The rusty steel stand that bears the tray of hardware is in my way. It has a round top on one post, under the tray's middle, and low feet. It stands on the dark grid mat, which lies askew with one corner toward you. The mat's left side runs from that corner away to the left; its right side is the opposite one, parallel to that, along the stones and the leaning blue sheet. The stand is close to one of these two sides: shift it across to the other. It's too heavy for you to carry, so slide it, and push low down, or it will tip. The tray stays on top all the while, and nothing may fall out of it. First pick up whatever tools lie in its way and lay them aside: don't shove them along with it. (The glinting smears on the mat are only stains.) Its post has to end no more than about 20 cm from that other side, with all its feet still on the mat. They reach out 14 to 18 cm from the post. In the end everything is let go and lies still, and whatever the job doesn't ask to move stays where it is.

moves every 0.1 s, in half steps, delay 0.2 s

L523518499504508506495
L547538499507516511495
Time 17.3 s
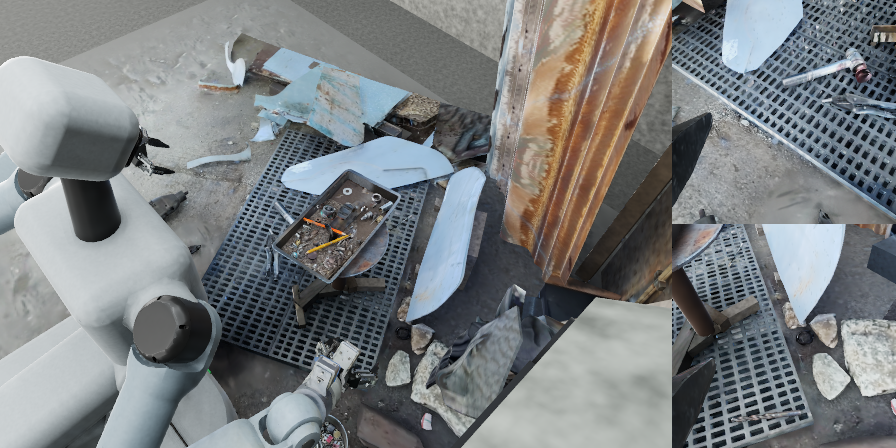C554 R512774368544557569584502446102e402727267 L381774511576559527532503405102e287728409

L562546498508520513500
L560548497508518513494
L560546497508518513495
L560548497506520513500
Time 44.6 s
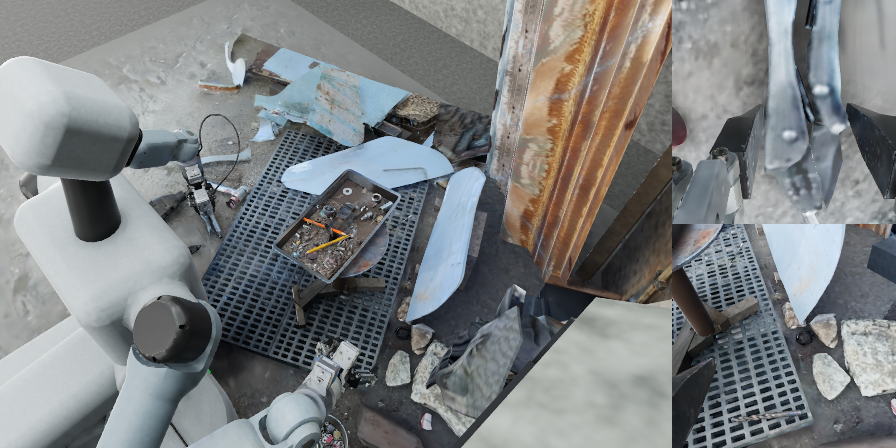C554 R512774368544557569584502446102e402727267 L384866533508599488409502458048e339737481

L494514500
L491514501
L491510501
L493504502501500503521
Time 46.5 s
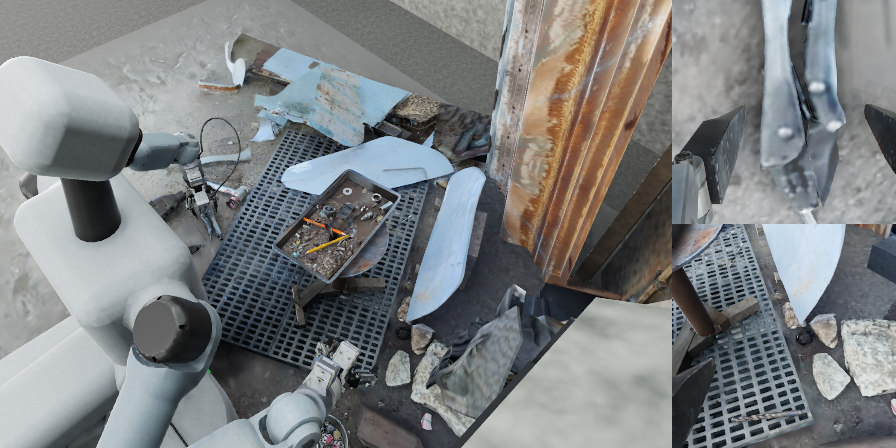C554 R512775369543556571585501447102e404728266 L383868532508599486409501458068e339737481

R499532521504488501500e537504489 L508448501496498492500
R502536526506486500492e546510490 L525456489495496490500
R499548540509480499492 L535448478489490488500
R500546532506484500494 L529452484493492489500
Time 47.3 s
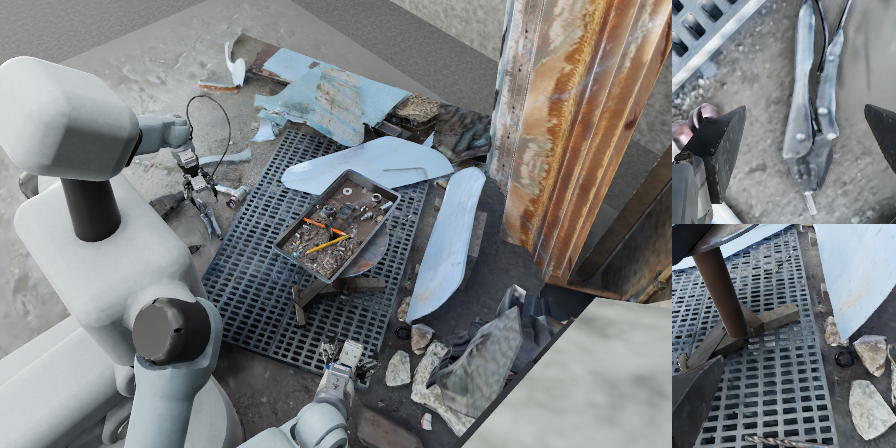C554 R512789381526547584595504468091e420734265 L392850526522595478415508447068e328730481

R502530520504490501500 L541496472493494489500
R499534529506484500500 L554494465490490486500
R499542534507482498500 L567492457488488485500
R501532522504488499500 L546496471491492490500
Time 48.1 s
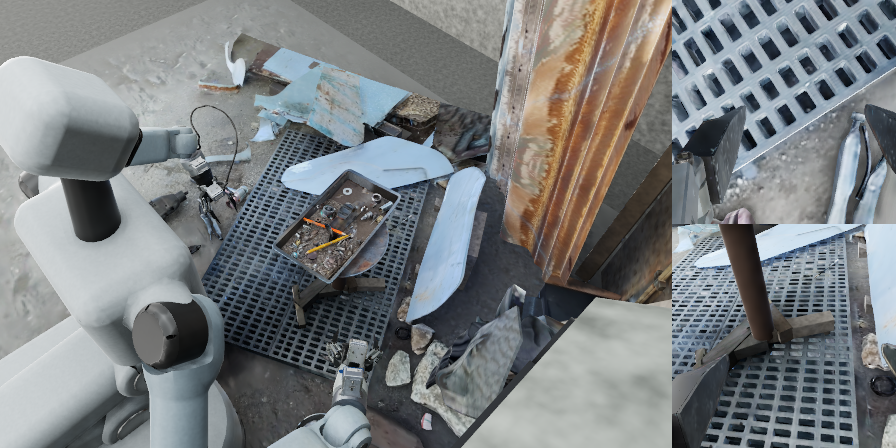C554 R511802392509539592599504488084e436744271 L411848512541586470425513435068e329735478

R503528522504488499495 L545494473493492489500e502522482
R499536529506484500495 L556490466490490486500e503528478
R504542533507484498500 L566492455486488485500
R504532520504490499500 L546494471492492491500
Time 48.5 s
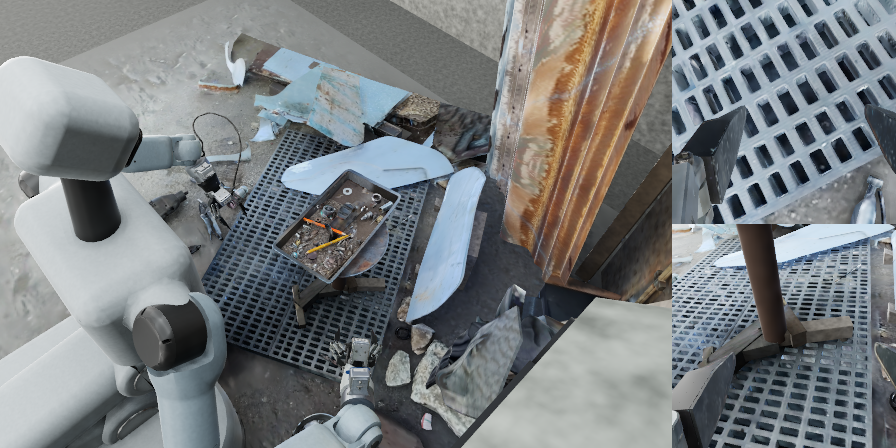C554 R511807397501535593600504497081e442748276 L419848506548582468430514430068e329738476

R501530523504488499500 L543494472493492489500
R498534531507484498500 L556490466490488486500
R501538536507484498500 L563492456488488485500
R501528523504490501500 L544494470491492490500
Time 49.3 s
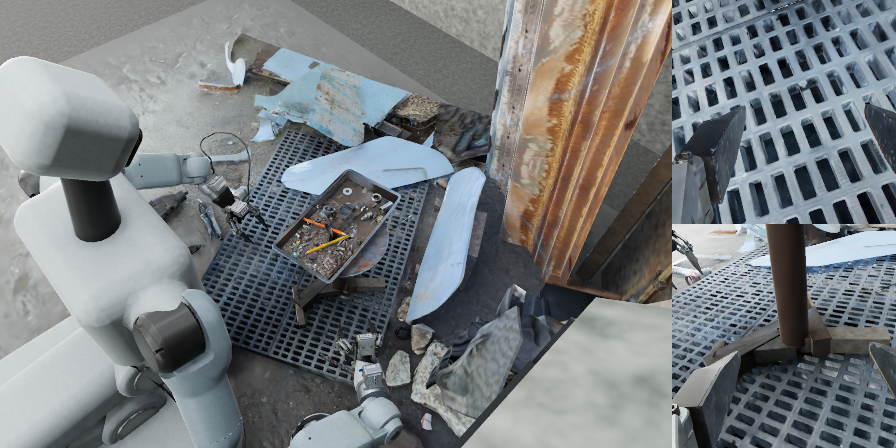C554 R510820409481527594598501519072e457758293 L441846491566567465443513419068e332747469

R499522529 L543492472493492489500e511526474
R494522536502498501500 L554490470490488486500e515532467
R491522546 L563492456486488485500
R494516530 L542494474491492490500
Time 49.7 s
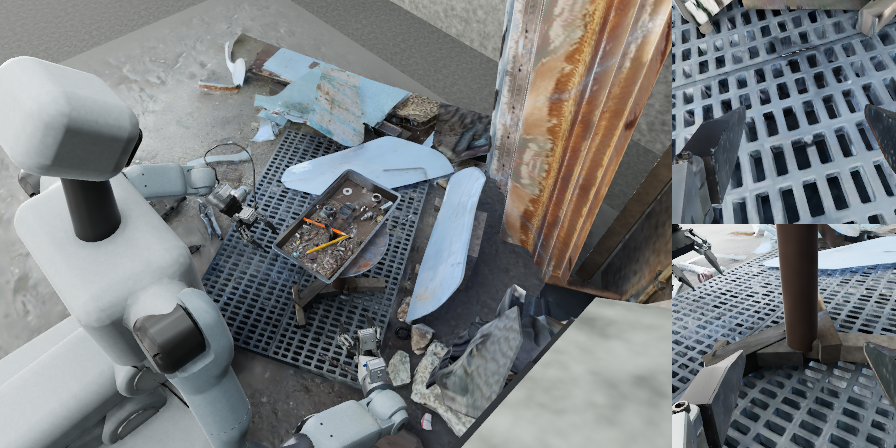C554 R510824415477525594597500524071e461761301 L451845484573559465450512414068e335752464

R494514532 L542494476492490491500
R493516540 L552492471489488488500
R487516551 L562492453486488485500
R493510534 L541496474493490489500
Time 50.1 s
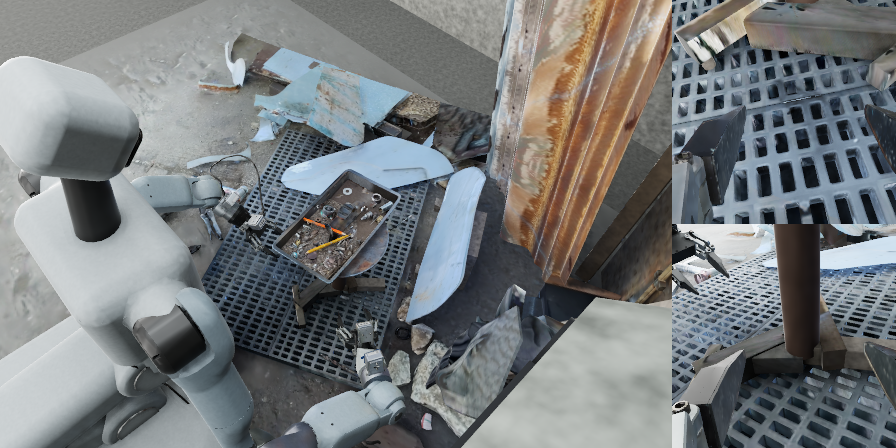C554 R508828422477524594597500524071e462764307 L461844477580550466456509411068e338757459

R492510535 L538496475492490491500
R490512543 L552492471489488488500
R485510550 L560492459488488485500
R490508535 L538498475491492490500
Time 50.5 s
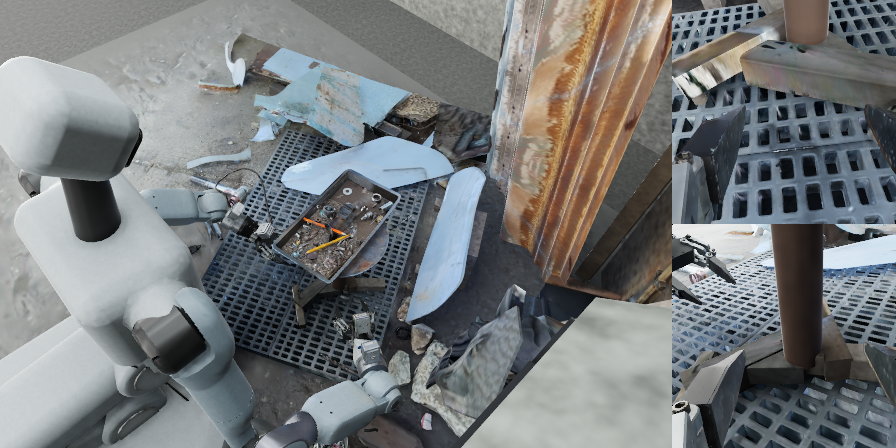C554 R507830428477525594597500524071e462765312 L469843471585543469463507408068e341761454

R493508527 L531498483492492493500
R493508527 L532496487494492494500
R493506527 L534492482494494492500
R495504521 L525496487496494494500e519514475
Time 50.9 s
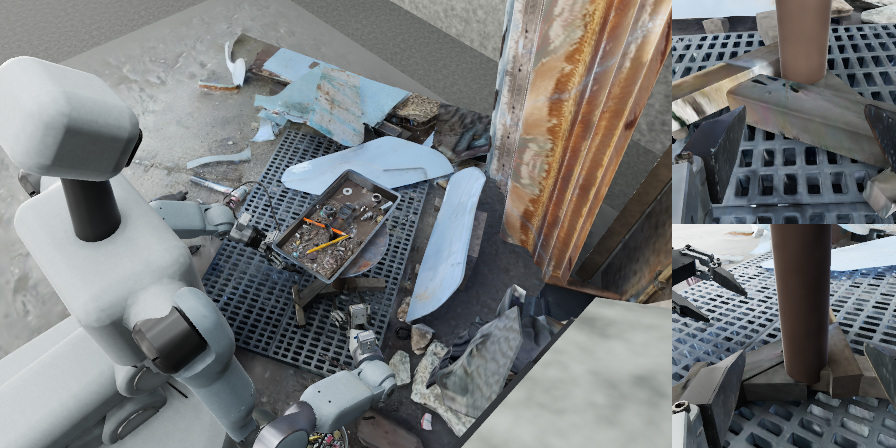C554 R505832436476524594597500524071e462767318 L478842464590534472469503405068e346765448

R494504517 L522496492496494494500e516512478
R495504515 L516496495495496496500
R496502513 L511500497497496497500
R497502509 L513496500
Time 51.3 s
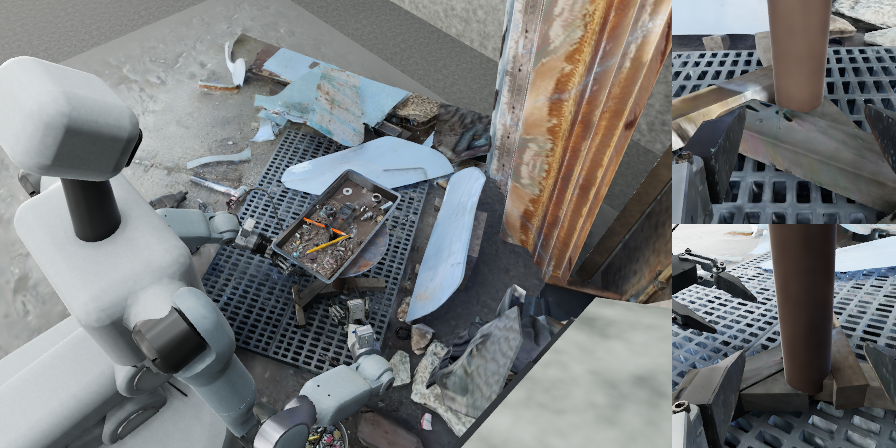C554 R504833439476524594597500524071e462767320 L482842461591530473471501404068e349767444

R497502509 L513494498499496497500
R497502509 L513496500
R496502511 L512496496497498497500
R497502508 L509498499
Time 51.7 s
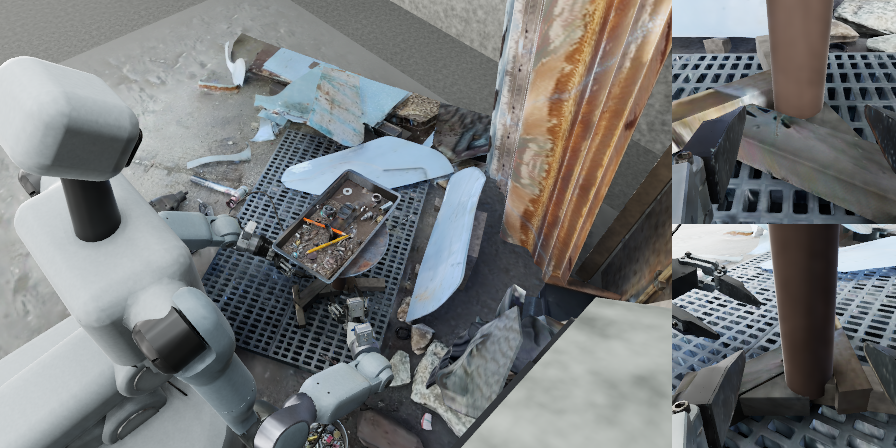C554 R504833441476524594597500524071e462767321 L484842460592529475473501404068e350767443

R498500506 L506496502
L504494506
L504494506
L503496505
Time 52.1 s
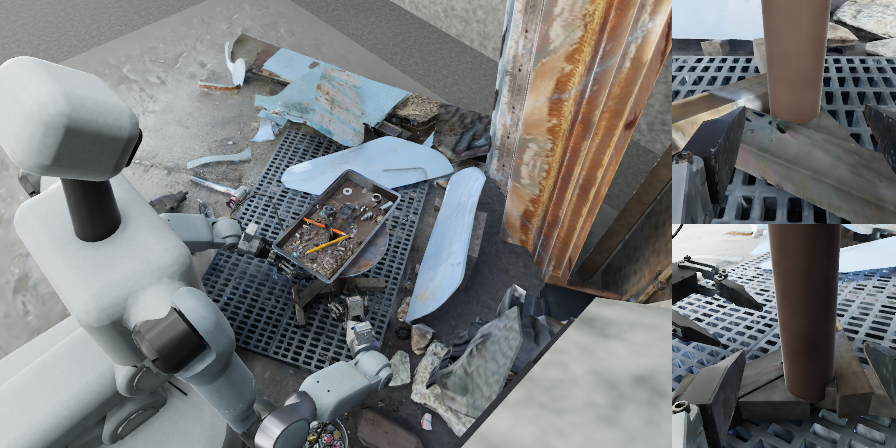C554 R504833442476524594597500524071e462768322 L485842460593528474473500404068e351768443

L503496505
L503496503
L501498503
hold
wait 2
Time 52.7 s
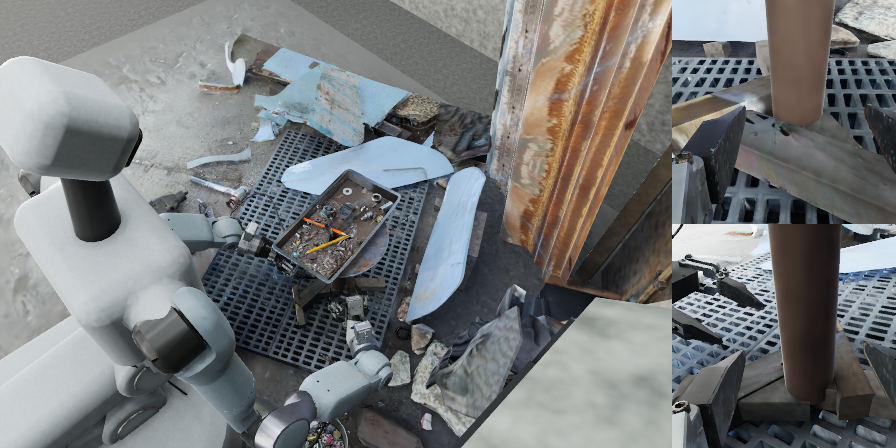C554 R504833442476524594597500524071e463768324 L485842460593528475474500404068e354767444

R493518521496498499500 L509502497503516499500
R489536540494498498500 L518504496504530499500
R484538554494498500505 L525506506508534501500
R487542551494498500505 L522512503508536501500
R489540551494498498506 L519516500508536501500
R488540549494498498500 L520516504508536503500
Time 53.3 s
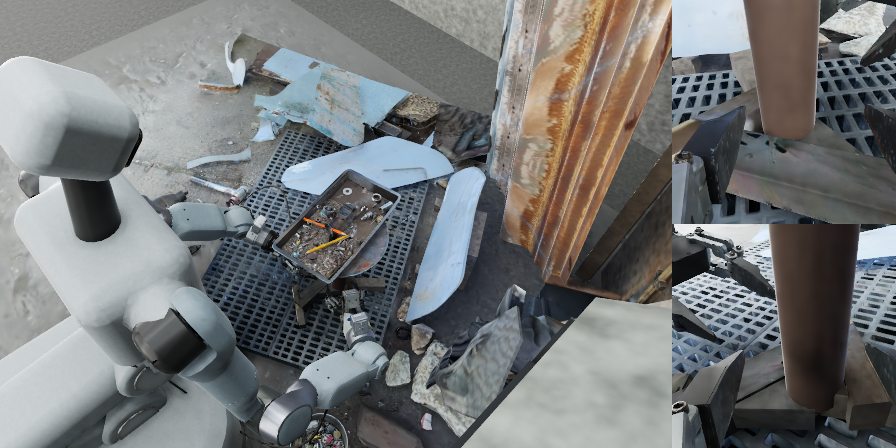C554 R501841451475529593597500526074e464768332 L489842458584527454451505413068e369764452

R488528542 L516514503510532508500
R494514523 L509510510506516508500
R500504506 L497510508503504505500e536482506
R503502497e511496493 L491512503
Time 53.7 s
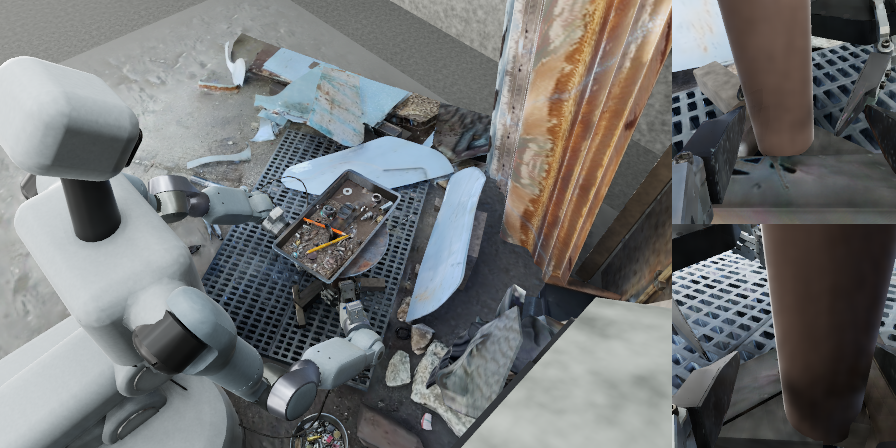C554 R498846460474531592596500527077e466767341 L494842458573531439433509426068e391757458

Re510496491 L495504503
R502504494 L497504501
R503502497 L497504501
hold
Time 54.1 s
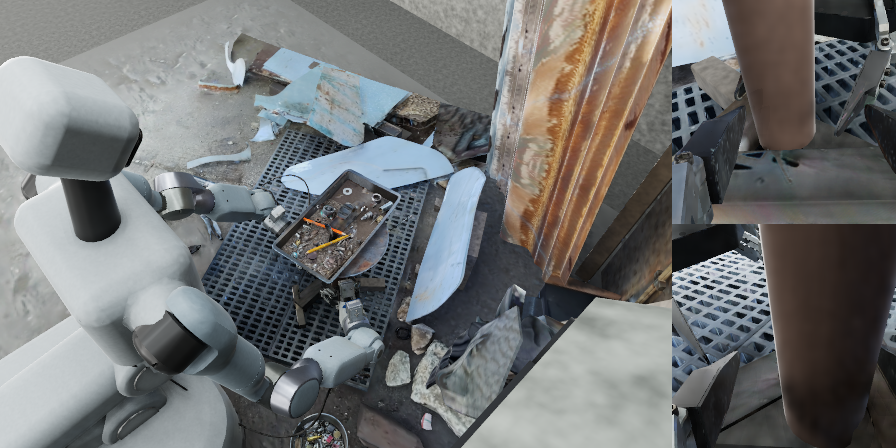C554 R498846460475531592596500527077e468767341 L492844458572532439433508426068e394755459

hold
hold
hold
hold
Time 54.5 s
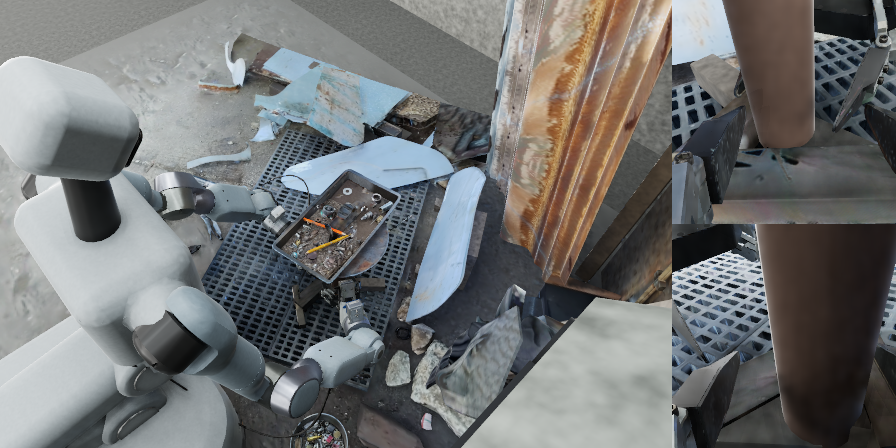C554 R499846460475531592596500527077e468767341 L493844458572532439433508426068e393755459

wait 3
R503504499500504500494 L493484502496484499500
R506506500501506503494 L488468504492470497500
R505508497501508503490 L494468485492464493500e343560452
R506508500501508503493 L520468471491466490500
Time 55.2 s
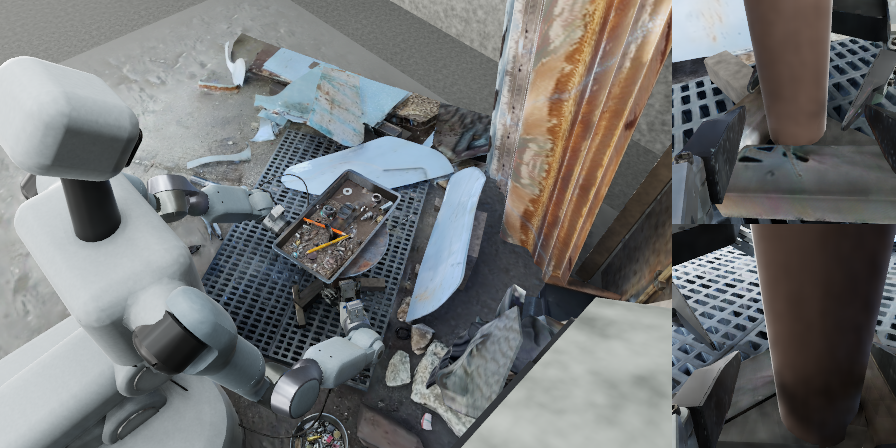C554 R500847459476531592597500525073e467767341 L492843461578532447443505418068e383759456

R499504502 L537472472490468492500
L537480485491466495500
L534486482493474496500
L528492480495484496500
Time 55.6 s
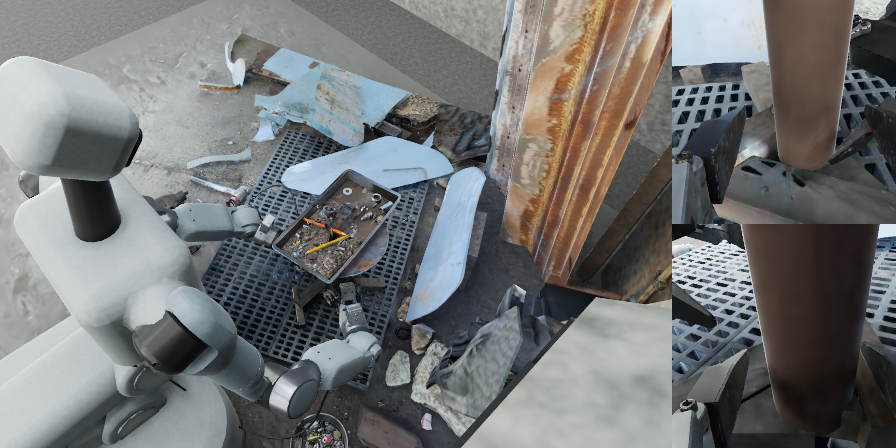C554 R501848459479530593598501522067e467767341 L497839459591526468466502406068e365767447

Re508496494 L524494491497488497500
Re511496493 L519498494498494499500
R497506497 L515502492
L514502496e510496514
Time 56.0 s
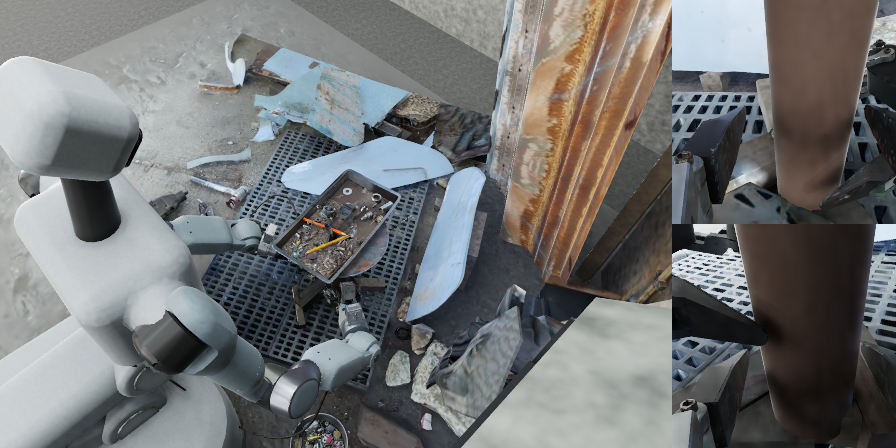C554 R500848459479530593598501522067e467767341 L502838456594524475474500403068e364769442

R504498501 L514500496e511494518
L511504493
L513502494
L513502494
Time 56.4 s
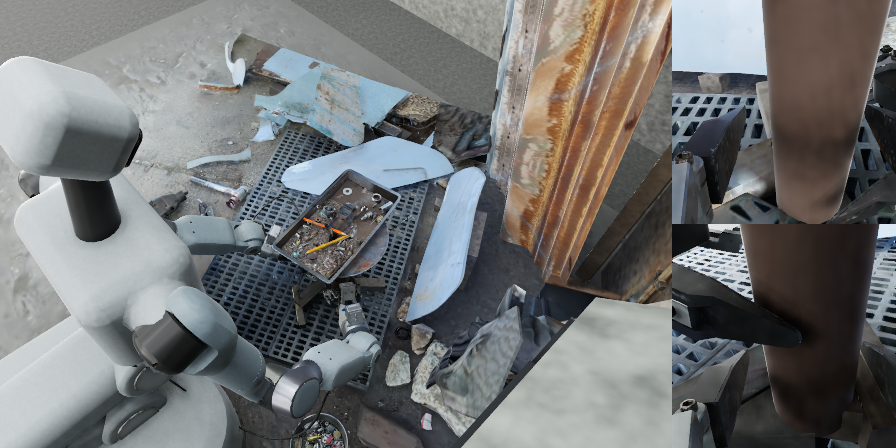C554 R500848459479530593598501522067e468767341 L504838456594525475475500403068e366769443

R503500499501500498460 L508498494499500497460
R501500498500500500460 L503500497499500497460
R501502498500500500460 L501500498500500500460e499498508
R494502498500500500460 L503500505500498500460e497496509
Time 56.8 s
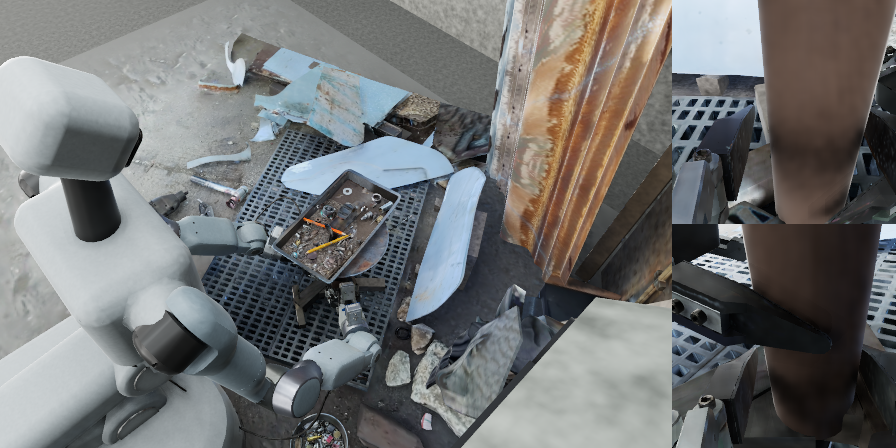C554 R501848459480530593598500521048e468767341 L505839455594523475474500403048e367769443

R494502498500500500460 L503500503500498500460
R494502498500500500460 L503500505500498500460
R494502498 L503500505
R494502498 L503500505
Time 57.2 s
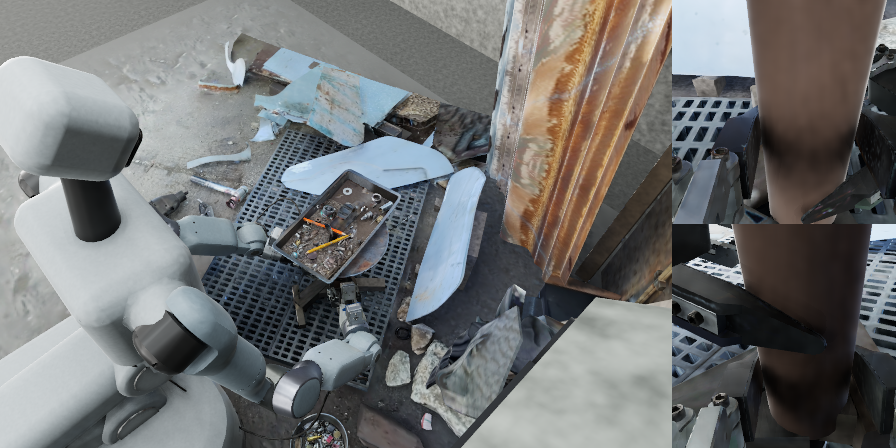C554 R501848459480530593598500521048e468766341 L505839455594523475474500403048e367768444

R494502498 L503500505
R494502498 L503500505
R494502498 L503500505
R494502498 L503500505
R494502498 L503500505
R494502498e506498496 L503500505
R494502498e506498496 L503500505
R494502498 L503500505
R494502498 L503500505
R494502498 L503500505
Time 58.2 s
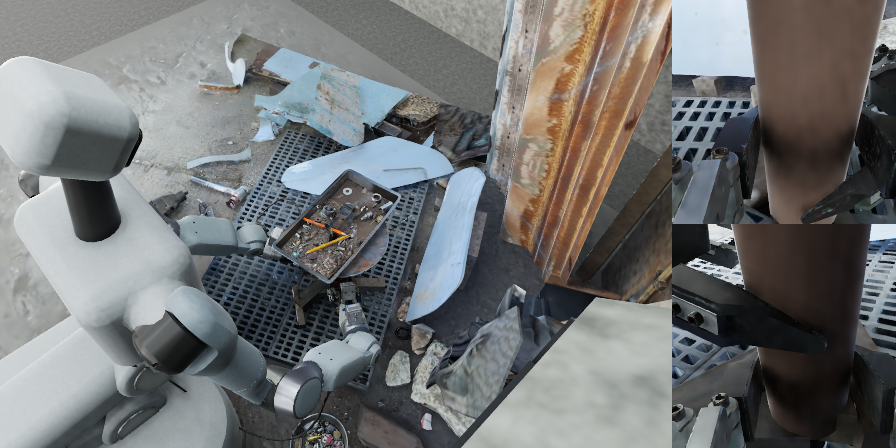C554 R501848459481529594598500520048e469766340 L505839455594523475474500403048e367768444

R494502498 L503500505
R491498503 L502496507
R487494506 L503492509
R484488511 L503488511
R478484514 L502486513
R473480518 L499482516
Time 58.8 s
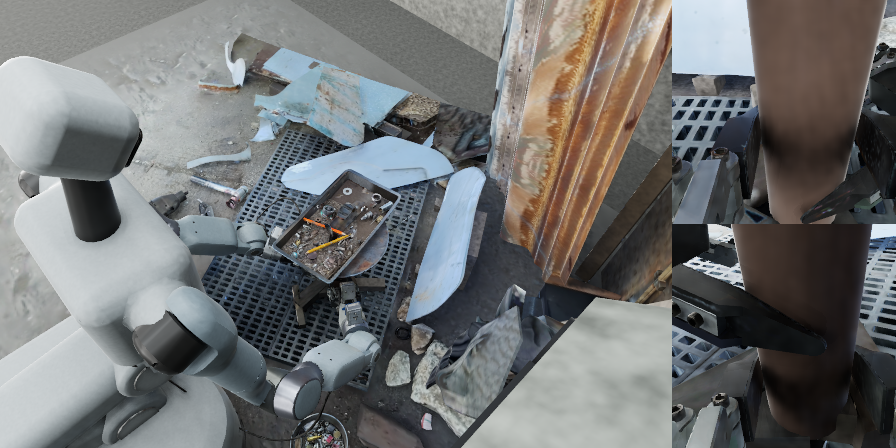C554 R501848459481531593598500520048e468767339 L505839455594525475474500403048e366768444

R470476521 L498480518e489492521
R471476522504494499490 L502480520e490492524
R473476523506494500490e505498497 L502480520
R471476524506494500490 L499480521
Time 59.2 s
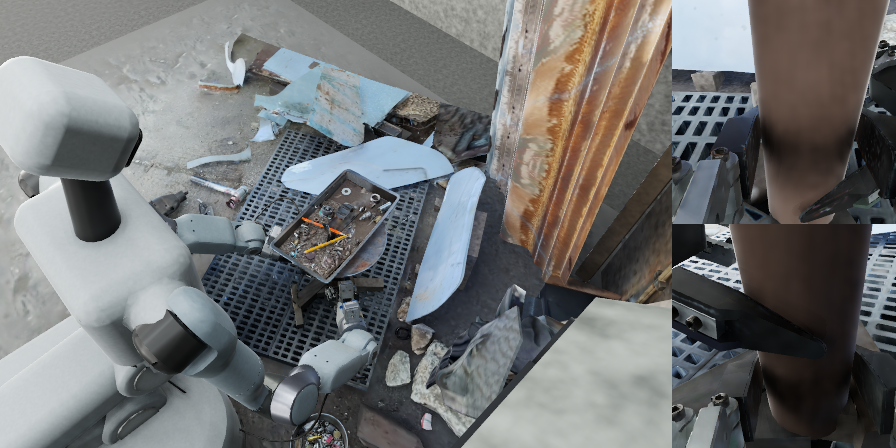C554 R500848460482533593598501519048e467767336 L503839455593525474474499404048e365768445

R471476524506494500490 L501480522
R474480521506494500490 L500482519
R475484517506496500490 L498484518
R476486515506496500490 L494488517
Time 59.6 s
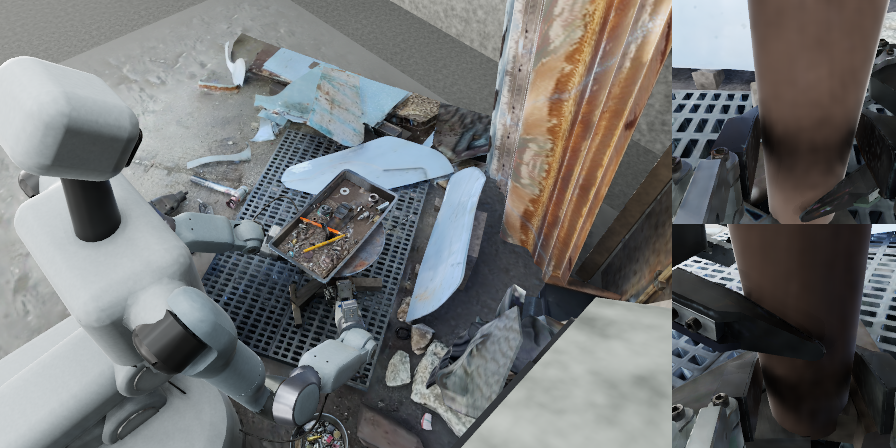C554 R499848460482533593598501519048e468767336 L503839455593526474474499404048e363767446

R477488513506496500490 L494488517
R478488514506496500490 L497488516
R480488514504496499490 L499488516
R480488514 L499488515
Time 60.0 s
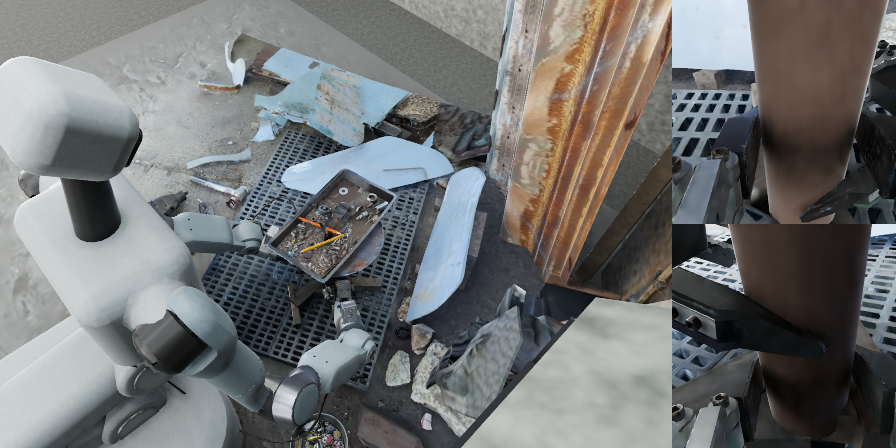C554 R498847460481532593598501519048e468767336 L502839455593525474474499403048e363767446

R482488515 L501490515
R483488513 L501490515
R483488513 L501488515
R483488513 L501488515
R483488513 L501490515
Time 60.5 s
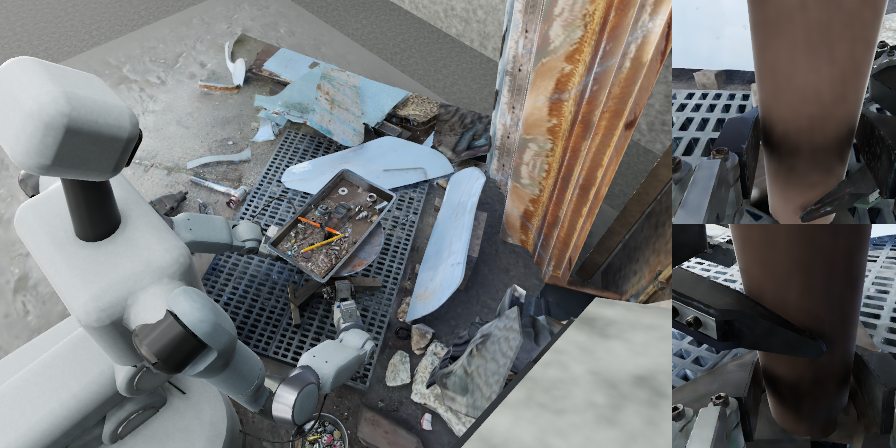C554 R498847460481532593598501519048e467767336 L502839455593525475474500403048e362767446

R483488513 L501490515
R483488513 L501488515
R483488513 L501488515
R483488513 L501490515
R483488513 L501490515
R477484520 L498486518
R471480524 L497482520
R468476525504496499490 L494480523
R466472526506496500490 L496478524
R466472526506496500490 L494478523
R464472526506496500490 L494478525
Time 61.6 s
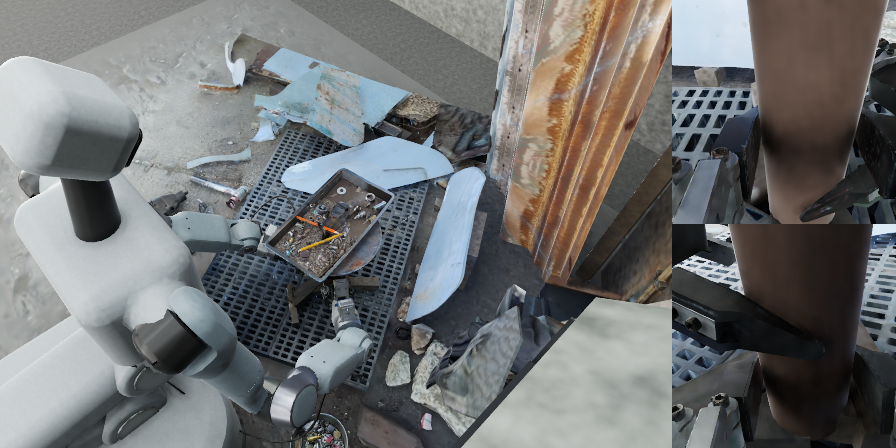C554 R496847461482533593598501519048e466767334 L500839456593526474473500404048e361767447

R463472528508494501490 L494478525
R463472528508494501490e502498501 L494476525
R463472530508494501490e503498499 L491476527
R461472529506494500490 L491478527
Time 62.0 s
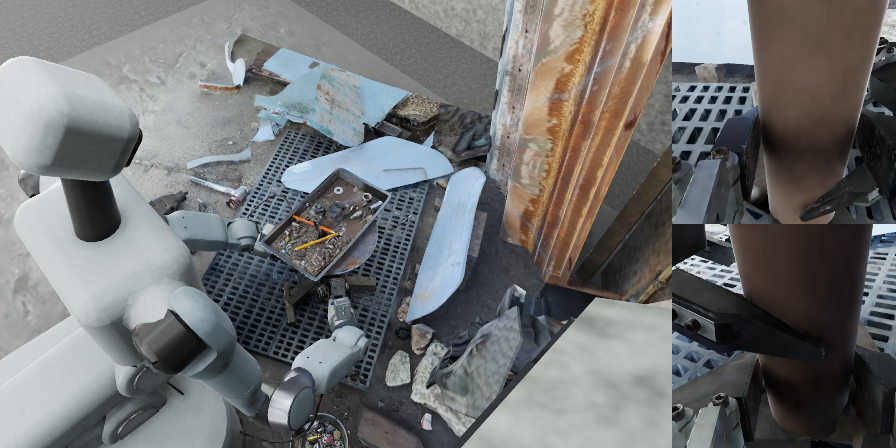C554 R493847462482533593598501519048e465768333 L497838457593526474473499404048e358767447

R463472528506496500490 L493478527
R463472528509496499490 L492476525
R461470527509496499490 L491476527
R461470527508496501490 L491476527
